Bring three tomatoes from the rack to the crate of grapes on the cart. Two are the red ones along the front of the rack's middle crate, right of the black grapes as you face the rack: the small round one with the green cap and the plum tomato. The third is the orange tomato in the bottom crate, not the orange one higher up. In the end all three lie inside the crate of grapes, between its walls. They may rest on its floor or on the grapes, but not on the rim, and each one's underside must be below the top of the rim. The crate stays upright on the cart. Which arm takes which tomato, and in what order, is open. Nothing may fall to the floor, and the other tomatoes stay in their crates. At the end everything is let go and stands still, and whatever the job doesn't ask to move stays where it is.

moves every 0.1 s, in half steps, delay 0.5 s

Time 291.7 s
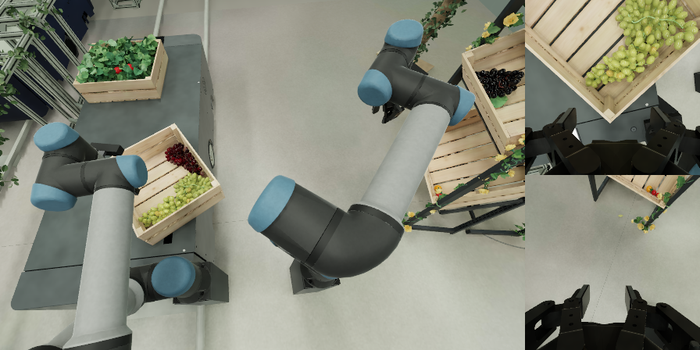C561 R596650397524597506537497407042 L377677340502600500599498489085

R656476513503528488500 L491502495
R652484504503524490500
R648486498501522490500
R624494492500518492500
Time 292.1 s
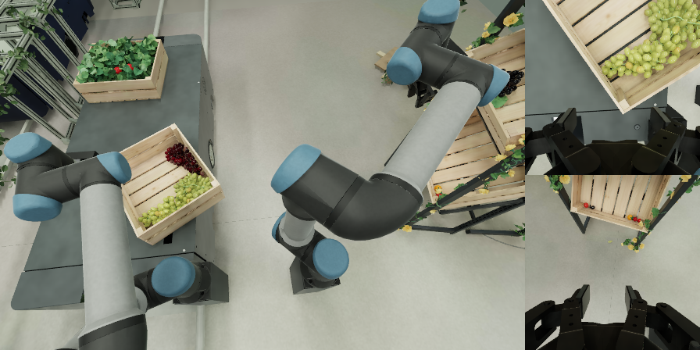C561 R623641404534594504516498401042 L365677334502600500600498506085

R603498493500514494500
R570502494499510498500
R551502495499506498500
R524504496
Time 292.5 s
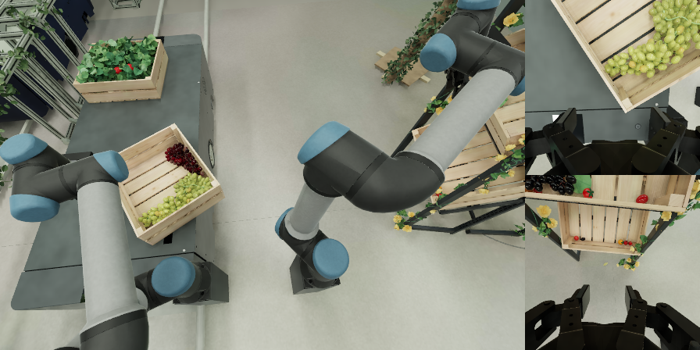C561 R648636407541591500500500400042 L363677333502600500600498507085

R511504497
R503504497
R502504499
R502506499
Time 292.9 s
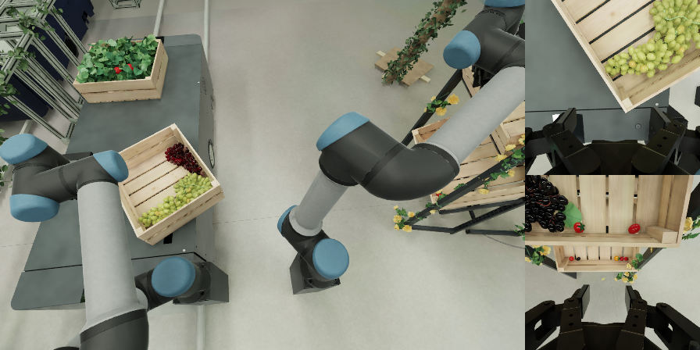C561 R668635406545589496491500400042 L363677333502600500600498508085

R501506498
R501504498
hold
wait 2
R515502492497498503500
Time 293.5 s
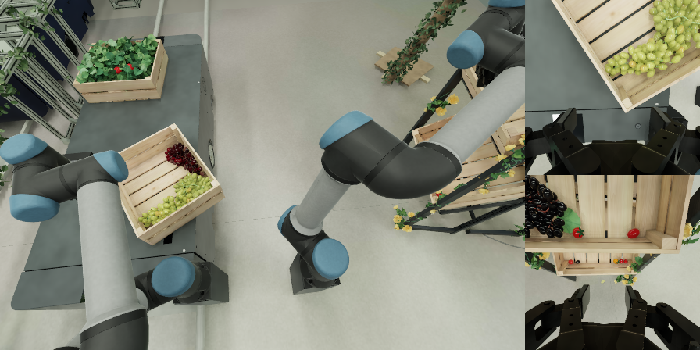C561 R671635405545589495490500401042 L363677333502600500600498508085

R529502483496494507500
R561504467490486516500
R582506456486482521500
R600528450484480523500
R602546453487482519500
R588570464491488512500
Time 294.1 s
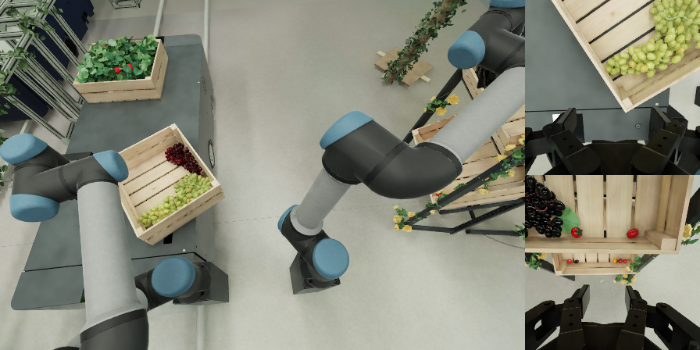C561 R672635404544589495491499400042 L363677333502600500600498508085

R573578474496494507500
R557588482
R554588485
R547584488
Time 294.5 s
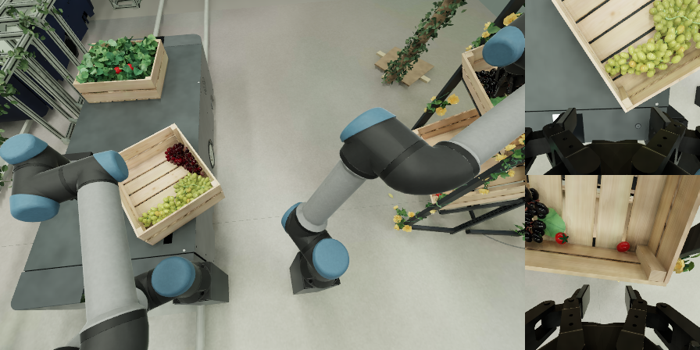C561 R687638396534594491502490401042 L363677333502600499600498508085

R542578489
R529558491
R522542496
R511520499
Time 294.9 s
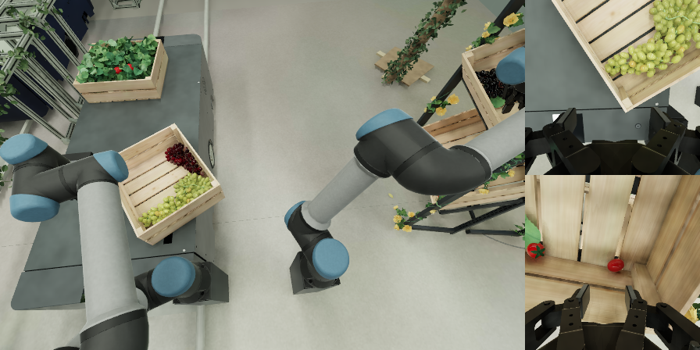C561 R700652391530595489506487401042 L363677333502600499600498508085

R504512501
R499506502
R499504502
hold
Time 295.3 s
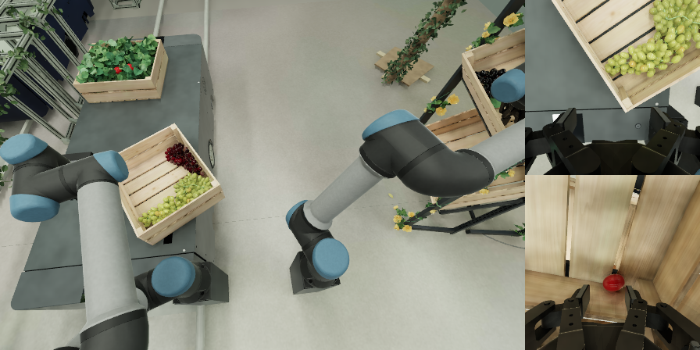C561 R707665389530595489506487401042 L363677333502600499600498508085

hold
hold
R502506499
R505512497
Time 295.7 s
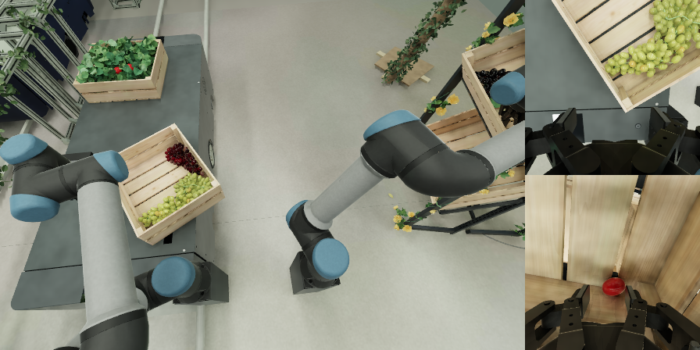C561 R708666389530595489506487401042 L363677333502600499600498508085

R507516496
R508516494
R508516494
R508516494
R508516494
R508516494
R508516494
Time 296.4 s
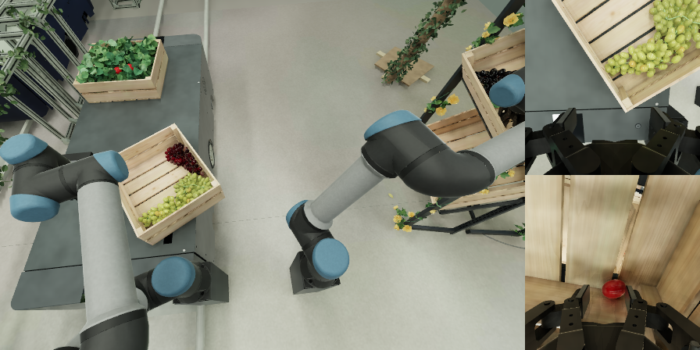C561 R709668389530595489507487401042 L363677333502600499600498508085

R508514494
R505510495
R503506497
hold
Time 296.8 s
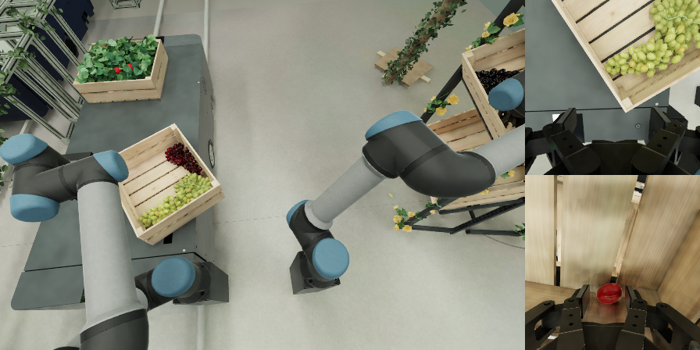C561 R710671388530595489507487401042 L363677333502600499600498508085

R501500498
hold
hold
R500498500500500500460
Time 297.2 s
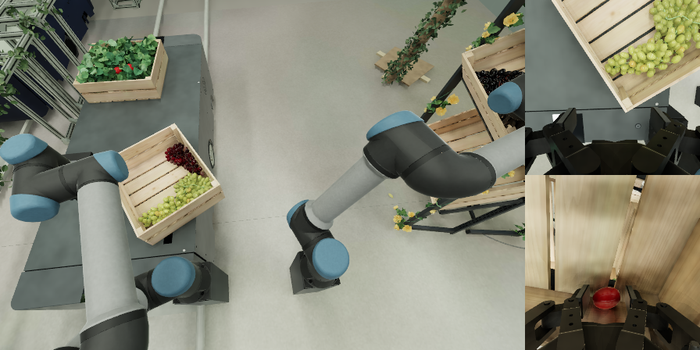C561 R711673387530595489507487401042 L363677333502600499600498508085

R500498500500500500460
R500498500500500500460
R500498500500500500469
R500498500500500500469
R500498500500500500469
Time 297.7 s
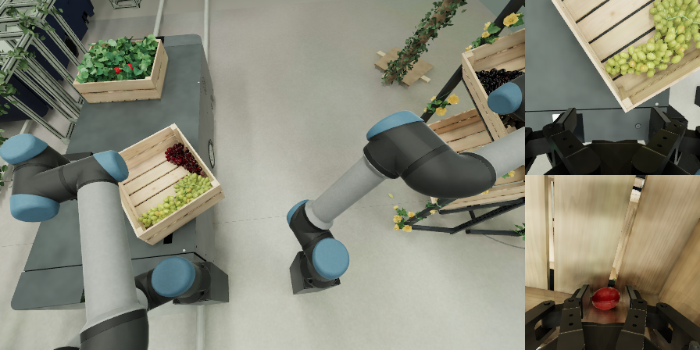C561 R711673387530595489507487401041 L363677333502600499600498508085

R493482504
R486466507
R470430513
R458406518
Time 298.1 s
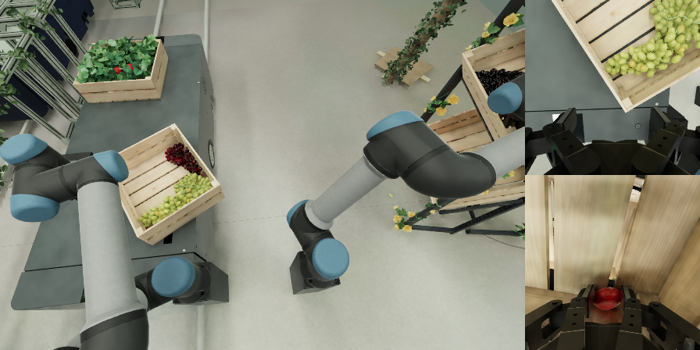C561 R711673387530595489507487401031 L363677333502600499600498508085

R437376525
R424364529
R403364530
R391376529503498497490
R365414524507498498490
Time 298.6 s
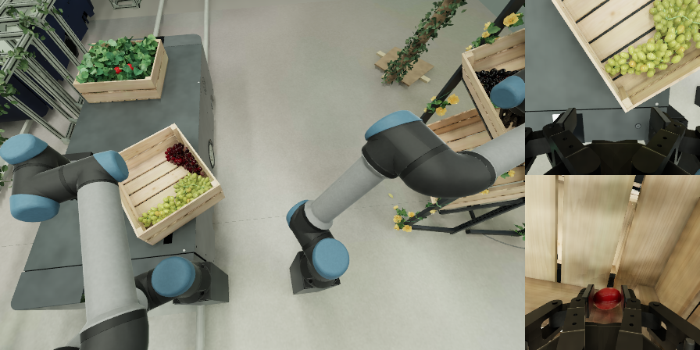C561 R708667388529595489507487401031 L363677333502600499600498508085

R349444522509496496490
R338474518511496497490
R336484518511494497490
R335498514510492501490
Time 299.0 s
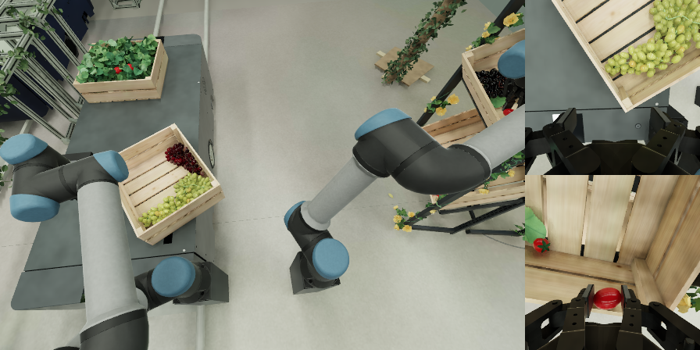C561 R694645393529595489507487401031 L363677333502600499600498508085

R335506512508488500490
R338516510506484502490
R338520510504482501490
R337524506501478502490
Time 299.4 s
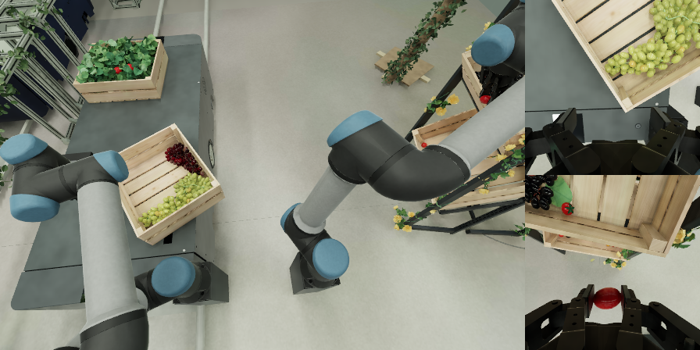C561 R667636397530595495509492401031 L363677333502600499600498508085

R337526504499476502490
R340530502499474504490
R339534504499474504490
R340536502499472504490
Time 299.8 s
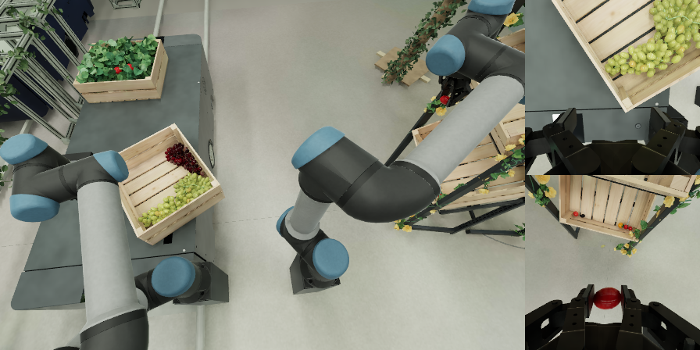C561 R637638399529596502517496401031 L363677333502600499600498508085

R340538502497470503490
R340538501497468505490
R341540499497468505490
R341542499497468505490
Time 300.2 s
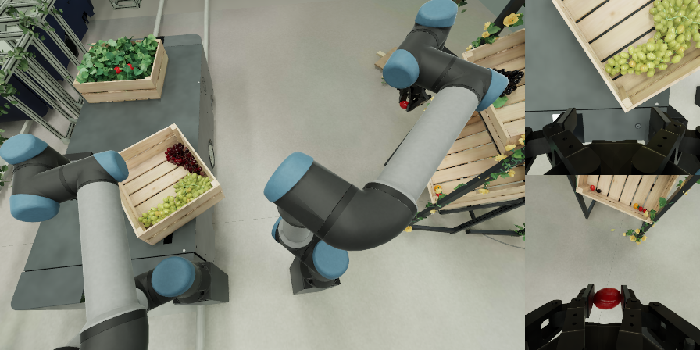C561 R612643400527596505530496405031 L363677333502600499600498508085

R341544499497468505490
R341542499495468505490
R341542497495466505490
R341542499495466505490
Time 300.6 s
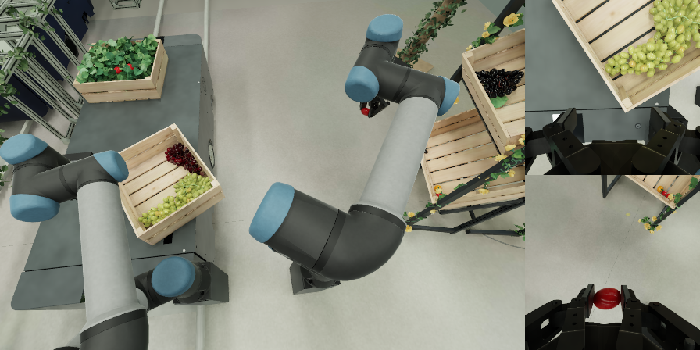C561 R583650401523597507547496412031 L363677333502600499600498508085

R343544499497466505490
R343544499497468505490
R343546497497468505490
R341546497495468505490
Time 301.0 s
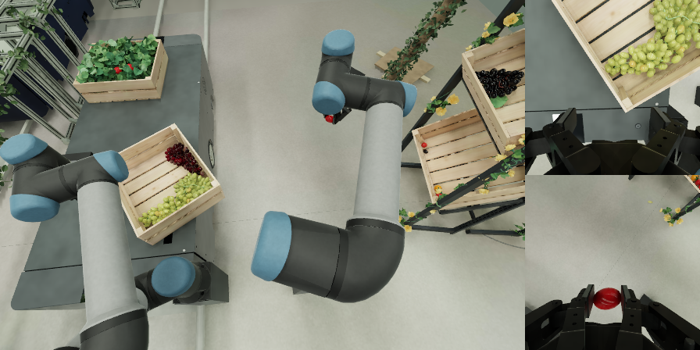C561 R550659400517598509566495425031 L363677333502600499600498508085

R343546499495468505490
R343546499495468505490
R343544499497468505490
R341542499497468505490
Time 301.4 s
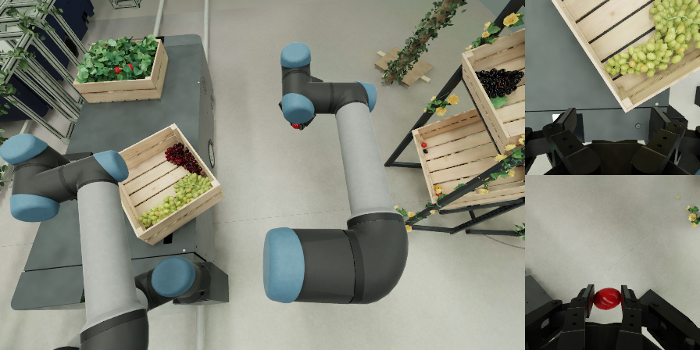C561 R521667400512599509581496441031 L363677333502600499600498508085

R340538501497470503490
R340536501497470503490
R340536501497470503490
R338536500497470503490
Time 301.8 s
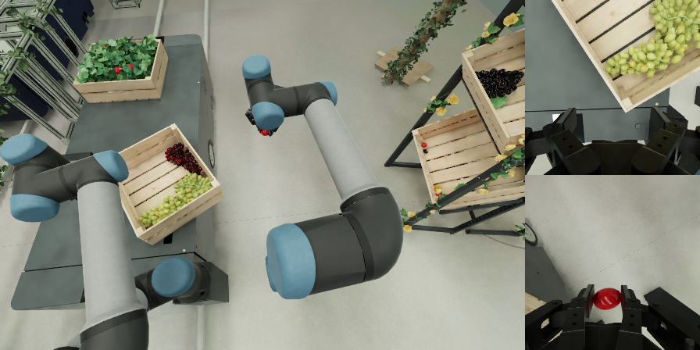C561 R493676400507599508591496459031 L363677333502600499600498508085

R338534500497470503490
R338532500498472501490
R338530500496472501490
R338530500496472501490
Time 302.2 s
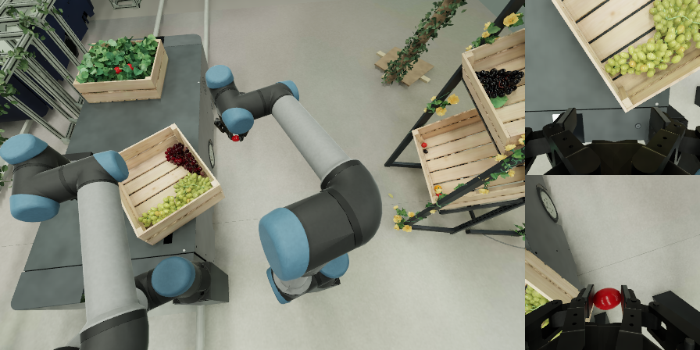C561 R468682400504600506597497475031 L363677333502600499600498508085

R339528498498470501490
R339530496498470501490
R339530496498472499490
R343544497498474499490
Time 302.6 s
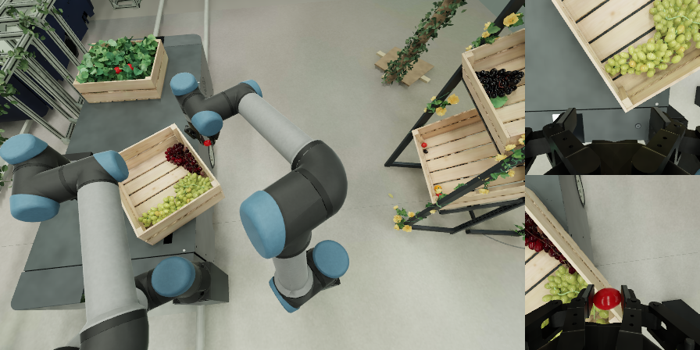C561 R435690400501600504600499496031 L363677333502600499600498508085

R347554498498474499490
R358578497498476499490
R366592497498478499490
R389616495498484499490
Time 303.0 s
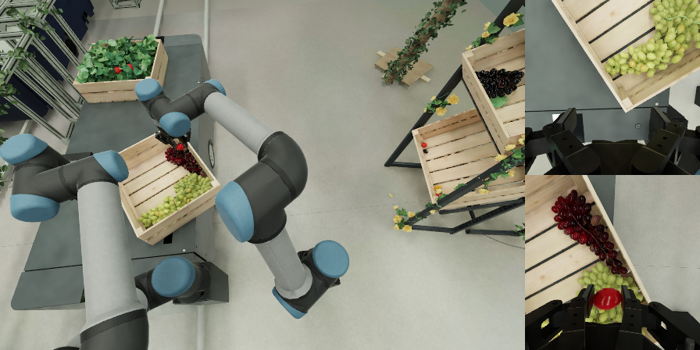C561 R406695400500600502599499514031 L363677333502600499600498508085

R402626496498486499490
R426634497498492499490
R441632497
R462614496
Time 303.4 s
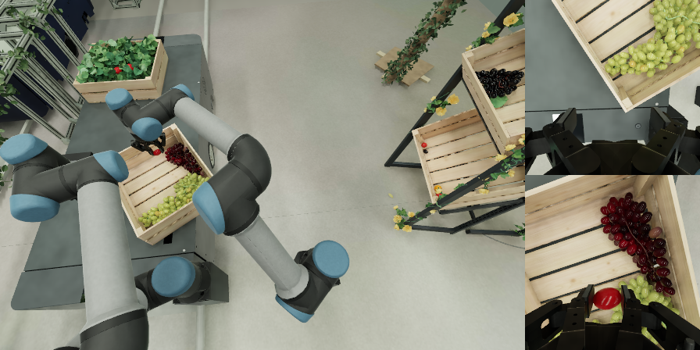C561 R379707400500600501595499530031 L363677333502600499600498508085

R470596496
R482564497
R486544498
R490518497
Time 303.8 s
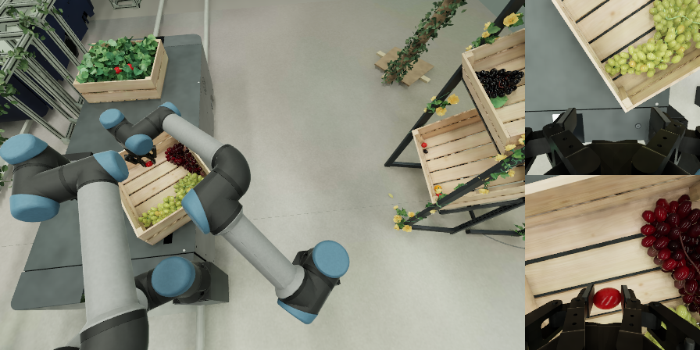C561 R362730400501600499593499537031 L363677333502600499600498508085

R493510496
R497500497
R497500497
R497500497
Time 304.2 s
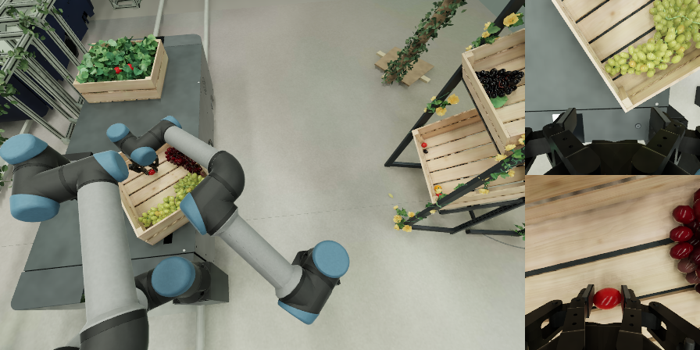C561 R358746400501600499593499537031 L363677333502600499600498508085

R497500497
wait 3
R500500500500498500514
R500500500500498500507
R500498500500500500507
hold
R502480501
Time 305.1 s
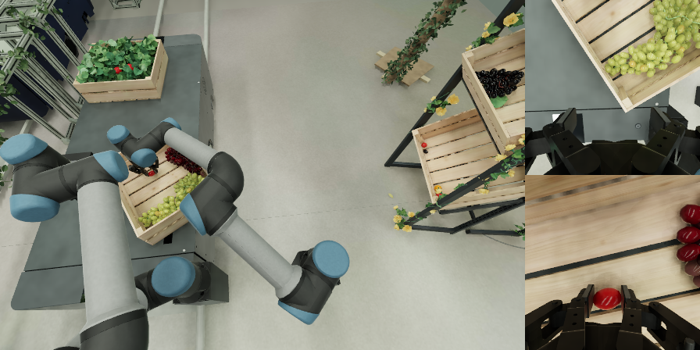C561 R357748400501600500593500537031 L363677333502600499600498508085

R504464501
R506428500
R510402503
R509390505
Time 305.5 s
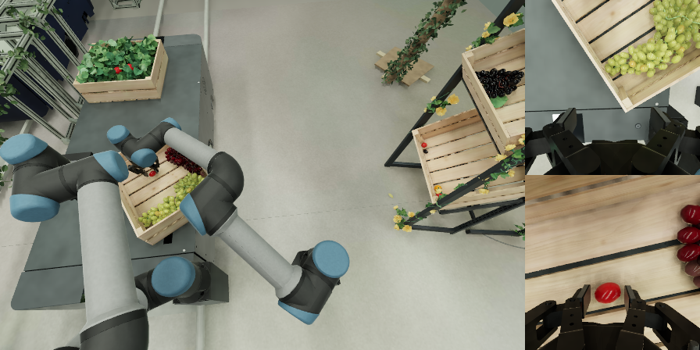C561 R357748400501600500593500537040 L363677333502600499600498508085

R509400505
R507424504
R507442504
R505466505
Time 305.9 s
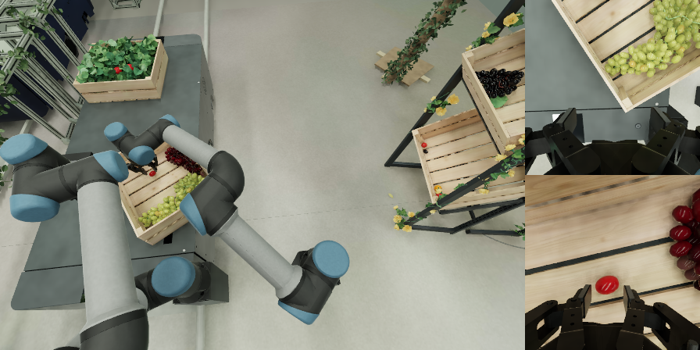C561 R357743400501600499593499537038 L363677333502600499600498508085

R503478505
R503488505
R503488505
R503488505
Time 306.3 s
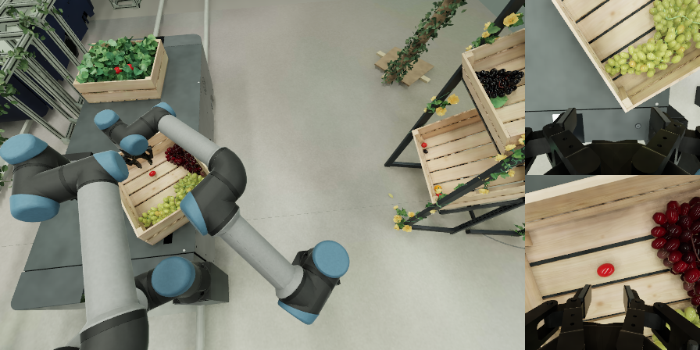C561 R359726399501600499593499537038 L363677333502600499600498508085

R503488505
R501492502
R501496502
hold
hold
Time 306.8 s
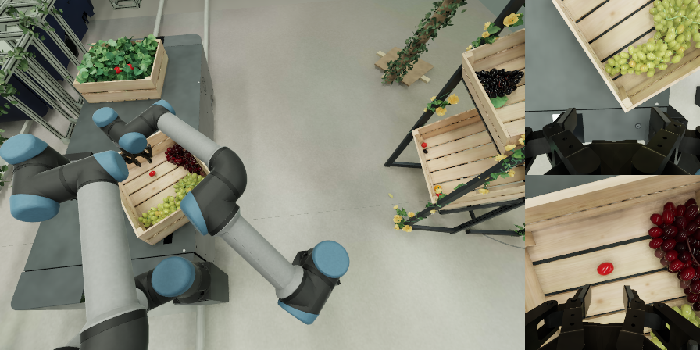C561 R359724400501600499593499537038 L363677333502600499600498508085

hold
hold
R508484500
R516470500
